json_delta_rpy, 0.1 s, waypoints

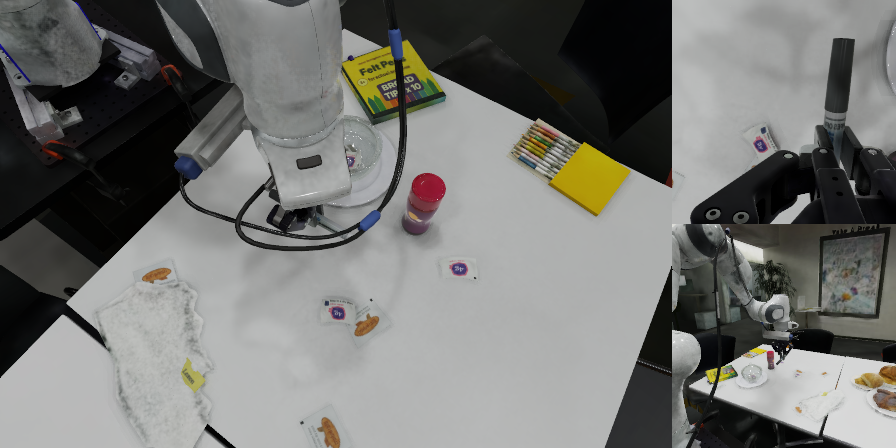R 597 48 147, 1 3 -100, -17 98 3, 14. Camera 801 -134 653, -30 34 -89, 74 67 1

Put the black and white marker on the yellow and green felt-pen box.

{"arm": {"position": {"x": -58.2, "y": 122.7, "z": 21.6}, "rotation": {"roll": -1.2, "pitch": 1.3, "yaw": -1.3}, "grip": 0.00}}
